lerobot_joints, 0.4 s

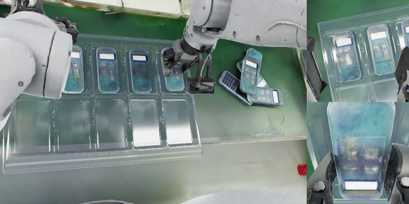R joints 20 -89 -71 -63 -100 -19 -46, 461 -147 25, -12 0 -99, 0 100 0, 54. L joints 58 -50 -60 -125 55 35 -76, 464 182 206, 67 -12 -73, -18 -98 0, 77. Camera 146 190 704, 29 -35 -89, -11 -94 33
{"right_j1.pos": 20.5, "right_j2.pos": -89.1, "right_j3.pos": -70.7, "right_j4.pos": -63.5, "right_j5.pos": -100.2, "right_j6.pos": -19.1, "right_j7.pos": -45.7, "right_grip.pos": 45, "left_j1.pos": 57.8, "left_j2.pos": -49.8, "left_j3.pos": -59.5, "left_j4.pos": -124.5, "left_j5.pos": 55.2, "left_j6.pos": 34.8, "left_j7.pos": -76.5, "left_grip.pos": 64}

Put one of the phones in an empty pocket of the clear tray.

{"right_j1.pos": 20.0, "right_j2.pos": -89.2, "right_j3.pos": -70.7, "right_j4.pos": -63.0, "right_j5.pos": -100.2, "right_j6.pos": -19.1, "right_j7.pos": -45.6, "right_grip.pos": 58, "left_j1.pos": 57.8, "left_j2.pos": -49.8, "left_j3.pos": -59.5, "left_j4.pos": -124.5, "left_j5.pos": 55.2, "left_j6.pos": 34.8, "left_j7.pos": -76.5, "left_grip.pos": 63}
